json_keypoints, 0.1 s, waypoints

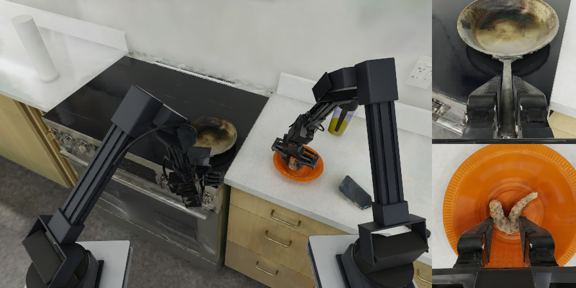R 426 -272 19, 29 -26 -92, -62 -79 2, 33. L 399 38 61, 90 -11 -43, -12 -99 0, 15. Camera -199 24 795, 68 -3 -73, -3 -100 1
{"right": {"points": [390.6, -241.5, 129.6, 442.1, -251.4, 18.5, 409.6, -293.0, 19.7]}, "left": {"points": [291.1, 50.7, 112.3, 396.6, 20.8, 60.6, 400.7, 55.5, 60.6]}}

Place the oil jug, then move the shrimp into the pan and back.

{"right": {"points": [392.8, -236.9, 172.1, 436.2, -259.0, 62.0, 423.8, -274.7, 62.1]}, "left": {"points": [252.3, 60.6, 114.2, 358.0, 37.7, 61.3, 360.4, 57.5, 61.3]}}
